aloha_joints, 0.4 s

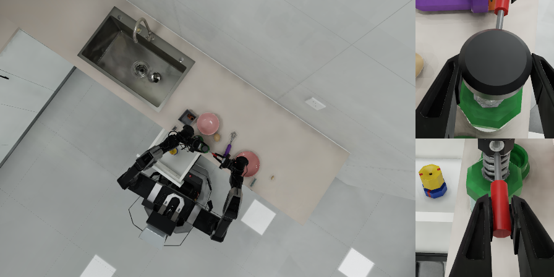R joints 15 135 -80 -9 68 -43, 426 -80 104, 6 96 -26, 100 -7 -1, 11. L joints -27 137 -103 13 -51 40, 431 1 117, 6 -89 -45, -100 -7 1, 42. Camera 422 -28 1478, 5 3 -100, 49 -87 0
[-0.465, 2.394, -1.806, 0.220, -0.891, 0.704, 0.45, 0.261, 2.358, -1.402, -0.152, 1.183, -0.748, 0.11]

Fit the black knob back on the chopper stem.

[-0.464, 2.409, -1.789, 0.227, -0.880, 0.701, 0.00, 0.286, 2.376, -1.423, -0.186, 1.186, -0.714, 0.00]
